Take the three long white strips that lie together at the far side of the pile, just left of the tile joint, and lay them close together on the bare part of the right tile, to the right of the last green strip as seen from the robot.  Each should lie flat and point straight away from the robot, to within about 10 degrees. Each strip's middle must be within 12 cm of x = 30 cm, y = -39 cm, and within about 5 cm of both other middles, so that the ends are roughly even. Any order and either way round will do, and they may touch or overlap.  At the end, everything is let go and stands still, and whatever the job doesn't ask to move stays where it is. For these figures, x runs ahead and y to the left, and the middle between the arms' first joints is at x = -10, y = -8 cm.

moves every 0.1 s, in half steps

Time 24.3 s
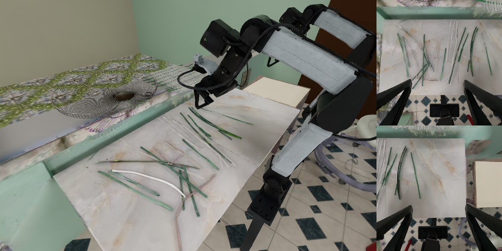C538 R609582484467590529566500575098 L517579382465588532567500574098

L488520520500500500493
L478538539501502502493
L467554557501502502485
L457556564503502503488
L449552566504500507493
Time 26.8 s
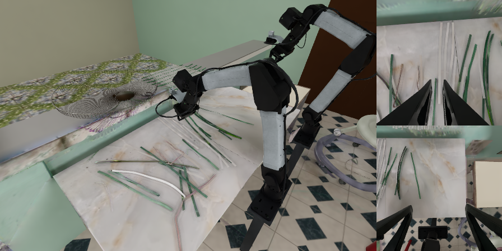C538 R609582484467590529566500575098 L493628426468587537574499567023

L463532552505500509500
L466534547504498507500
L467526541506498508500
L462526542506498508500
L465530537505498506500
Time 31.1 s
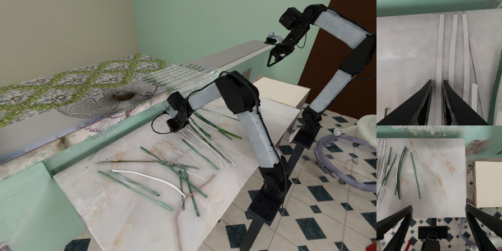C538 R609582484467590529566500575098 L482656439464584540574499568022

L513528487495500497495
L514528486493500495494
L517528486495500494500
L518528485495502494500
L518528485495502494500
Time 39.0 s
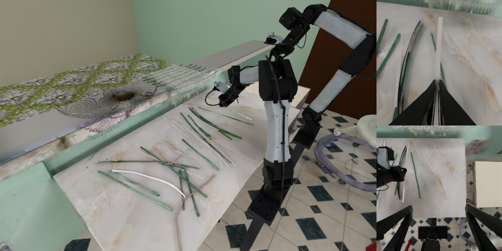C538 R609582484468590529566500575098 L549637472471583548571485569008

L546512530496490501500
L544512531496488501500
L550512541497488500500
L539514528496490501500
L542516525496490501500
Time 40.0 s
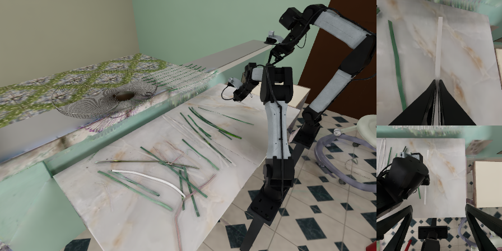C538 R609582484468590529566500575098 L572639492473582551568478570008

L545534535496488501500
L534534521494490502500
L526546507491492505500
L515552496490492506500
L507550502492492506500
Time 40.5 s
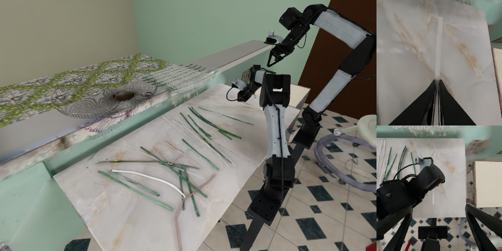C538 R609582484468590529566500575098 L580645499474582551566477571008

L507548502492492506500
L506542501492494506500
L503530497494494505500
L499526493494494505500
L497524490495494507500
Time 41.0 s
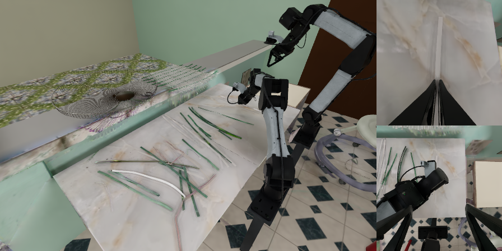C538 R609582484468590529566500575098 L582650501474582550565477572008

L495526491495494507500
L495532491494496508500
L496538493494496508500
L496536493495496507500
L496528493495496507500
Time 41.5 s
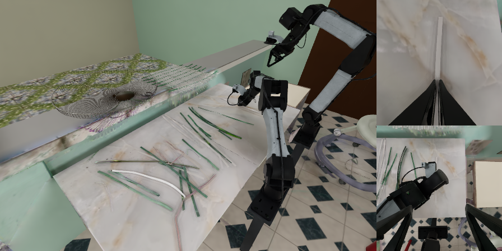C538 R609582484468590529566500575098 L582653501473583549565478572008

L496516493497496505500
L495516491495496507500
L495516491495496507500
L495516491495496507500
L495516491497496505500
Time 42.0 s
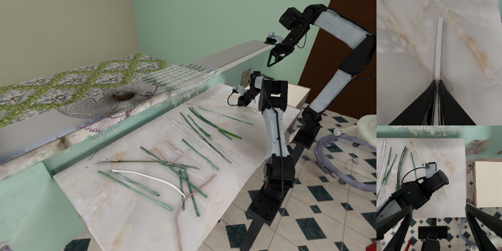C538 R609582484468590529566500575098 L582654501472582549565479573008

L496510493
L495506494
L496506495
L498506494
L499506496
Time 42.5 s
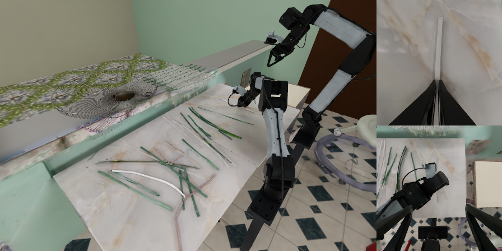C538 R609582484468590529566500575098 L581655500470582548564481574008

L499504496
hold
hold
L501496502
hold
hold
L501496502
hold
L501496502
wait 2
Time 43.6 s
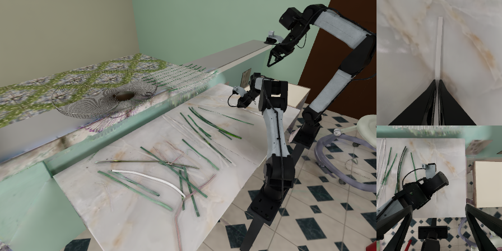C538 R609582484468590529566500575098 L581655500469582548564481574008

L501496502
hold
hold
hold
hold
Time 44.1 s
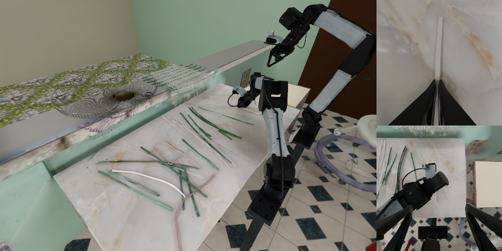C538 R609582484468590529566500575098 L581655500470583547565481574008

hold
L500504500
L500508500
L500508500500500500515
L500508500500500500515
L500508500500500500510
L500508500
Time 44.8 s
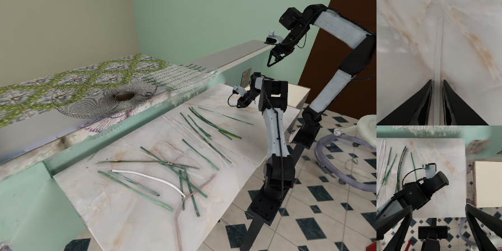C538 R609582484468590529566500575098 L582655500470583548565481574022

L500508500
L500508500
L496480495
L492452491
L470420473
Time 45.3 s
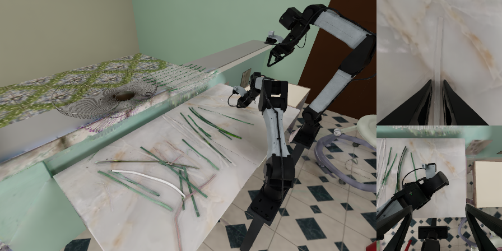C538 R609582484468590529566500575098 L582655500470583548565481574022

L448386460
L429380450
L416382453508500501500
L419404456510502502500
L450436474508504501500
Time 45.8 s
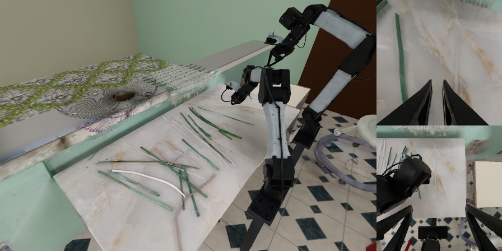C538 R609582484468590529566500575098 L569643489469584544562483576022

L457452476508506501500
L450454471508508501500
L440448459507508502500
L452436477511506501500
L443428482515504503500
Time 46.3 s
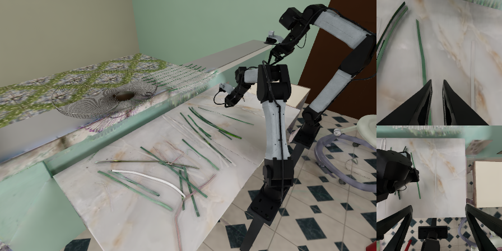C538 R609582484468590529566500575098 L557642481470585543562484576022

L442434478514506501500
L435444460510506502500
L453446474510506502500
L445446475511506504500
L444448474511508504500
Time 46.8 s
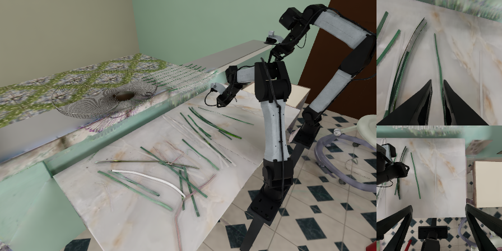C538 R609582484468590529566500575098 L546639474470585543562483577022

L435452463510508502500
L453450474510506502500
L444450477508508506500
L443454475505512509500
L436458465501514510500
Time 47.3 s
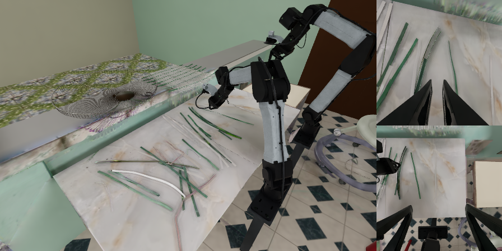C538 R609582484468590529566500575098 L533638467470585543563484576022

L454460473502514509500
L444460471502512509500
L443462469501514510500
L431464464501516510500
L450464471502514509500
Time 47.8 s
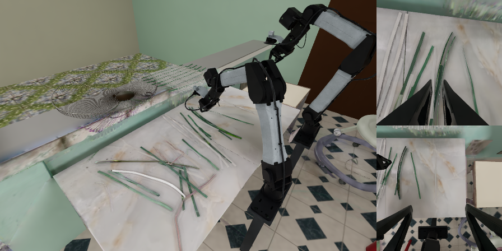C538 R609582484468590529566500575098 L520638460470586541566488574022

L446464470501514510500
L444464471501514510500
L435466469499516511500
L452466477501514510500
L443470475499514511500
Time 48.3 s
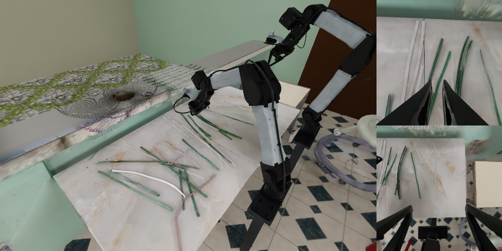C538 R609582484468590529566500575098 L509639453469587539569492572022

L440474475497516513500
L429478471495518512500
L446478482498516510500
L449496483498512507500
L462516485497512505500
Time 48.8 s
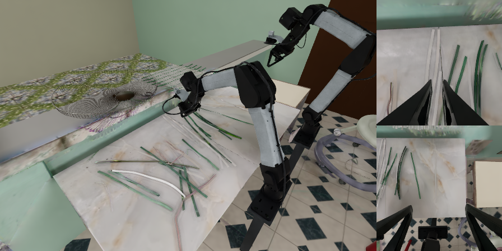C538 R609582484468590529566500575098 L495637446466586538572498569022

L464524488498510504500
L468522493500510503500
L469516494501508504500
L476506496503506503500
L484506500503506503500
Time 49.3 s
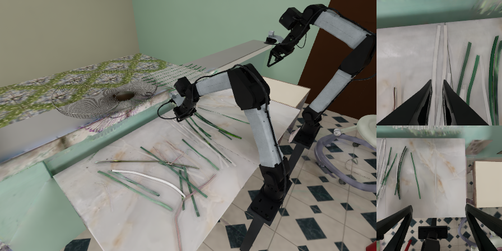C538 R609582484468590529566500575098 L491642443466587537574500567022

L490508503503506503500
L491512505503506503500
L492520499
L492522496
L491522495
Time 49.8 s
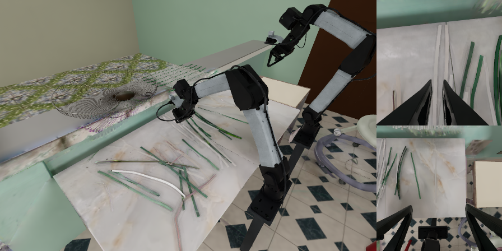C538 R609582484468590529566500575098 L489645443466586538575501566022

L492514499
L494508502
L497504503
hold
hold
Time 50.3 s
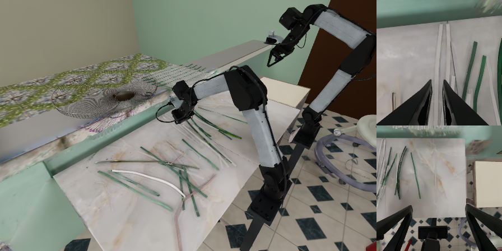C538 R609582484468590529566500575098 L488646443466586538575501566022

hold
hold
hold
hold
hold
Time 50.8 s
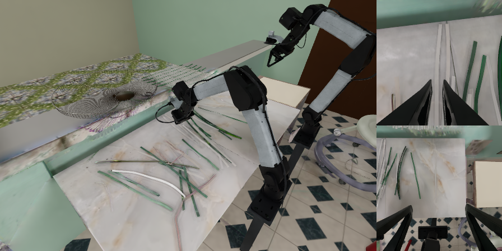C538 R609582484468590529566500575098 L488646443466586539576500565022

hold
hold
L504516492
L506534482
L504542483
L499536493
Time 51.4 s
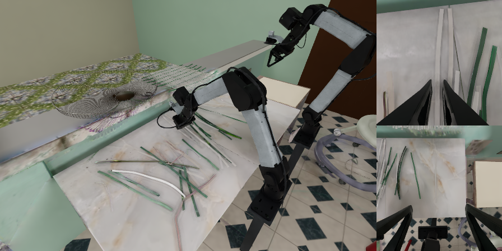C538 R609582484468590529566500575098 L490653439468587537576500565022

L492520506505498503500
L492516509505498503500
L494514508
L495514507
L498514504
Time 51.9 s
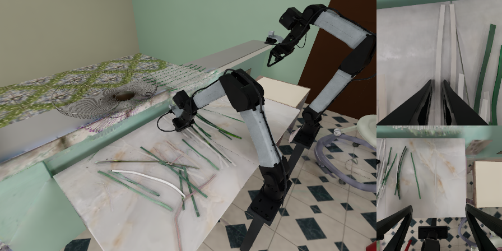C538 R609582484468590529566500575098 L489656440466586539576500565022

L500516503
L503518500
L505520496
L506520495497500497495
L508520494496500495495
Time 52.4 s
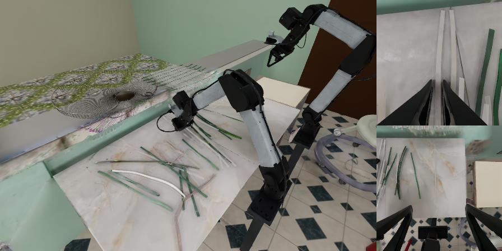C538 R609582484468590529566500575098 L488656441464584541576500565019

L509522492495500494494
L512520493495500494500
L512520493495500494500
L512520493495500494500
L512520493495500494500
L511520491495500494500
L511520491495500494495
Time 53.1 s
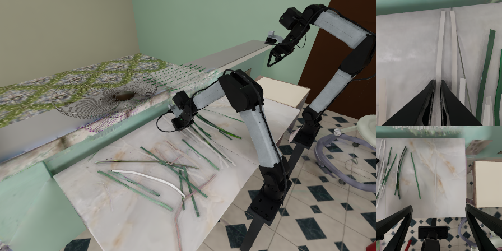C538 R609582484468590529566500575098 L487656441464584541576500566014

L511520491495500494495
L512520493495500494495
L511520491495500494500
L512520493495500494500
L512520493495500494500
L512520493495500494500
L512502493495500494495
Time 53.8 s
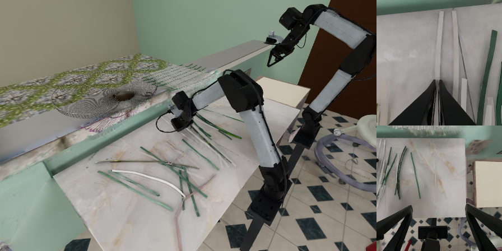C538 R609582484468590529566500575098 L487656441464584541575500566008

L512484493495500494495
L515464490495500494495
L517444489495500494505
L521424482496500495500
L525404477
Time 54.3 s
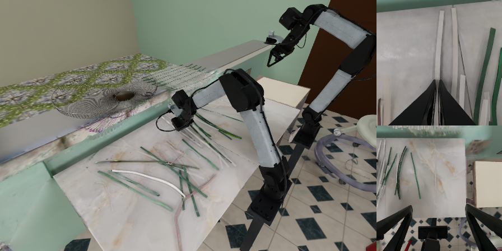C538 R609582484468590529566500575098 L489654439467586538575500566008

L519410482
L508420494504498505500
L498432504508498506500
L494436508509498508500
L491434511512500511500
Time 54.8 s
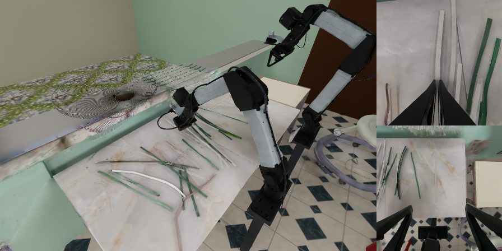C538 R609582484468590529566500575098 L492652436471589534575500566008

L489432515512500511500
L489436515512500511500
L489450512508500509500
L492470509505500506500
L495488507
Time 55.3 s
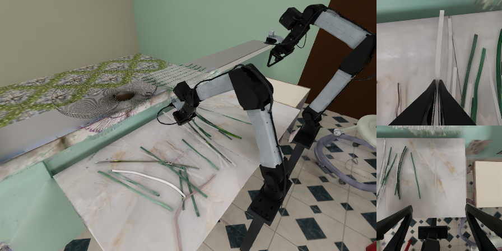C538 R609582484468590529566500575098 L491644437467586538575500566008

L497498505
L498498504
L497498503
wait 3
L526492507502498499500
L555484509
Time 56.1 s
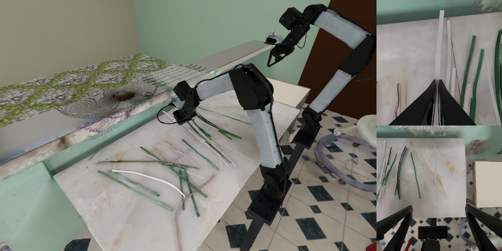C538 R609582484468590529566500575098 L492643438467586539576499565008

L581478513503496497500
L593474508503494497500
L588478502502490496500
L557492494502490496500
L556502495499488496500
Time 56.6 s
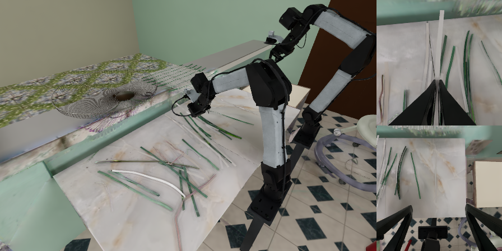C538 R609582484468590529566500575098 L508636444468584544577496564008

L562508500498488494500
L575506505496488495500
L565504503496490495500
L560506507499490496500
L557512509498486494500
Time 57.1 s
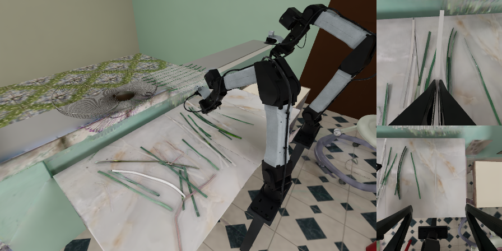C538 R609582484468590529566500575098 L522634450469584545576493565008

L565516516498486494500
L553516510496486495500
L552518522497488497500
L546518530497486497500
L550520541500486497500
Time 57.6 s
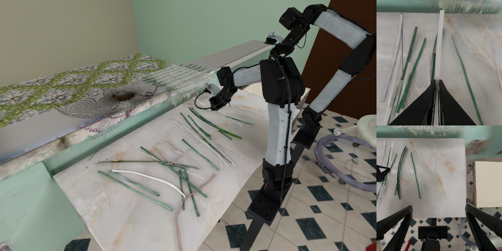C538 R609582484468590529566500575098 L535632457470583547574490567008

L540530532497488497500
L544542528493488495500
L543542532493486495500
L550538541495486497500
L541536531494488499500
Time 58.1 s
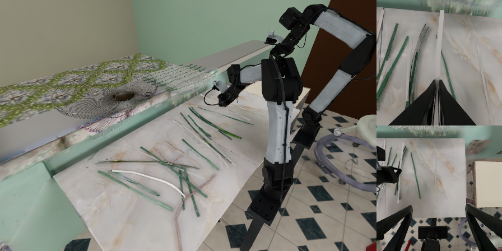C538 R609582484468590529566500575098 L546633466471583548572486568008

L543538527493488498500
L540540529493486498500
L548542538493486498500
L539542528492488499500
L543546527492488499500
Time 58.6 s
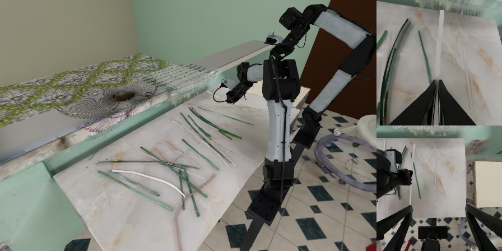C538 R609582484468590529566500575098 L559634477472582550570482569008

L542544528492488499500
L546544537493486501500
L536546525491488502500
L539554522490488501500
L538560523492486499500
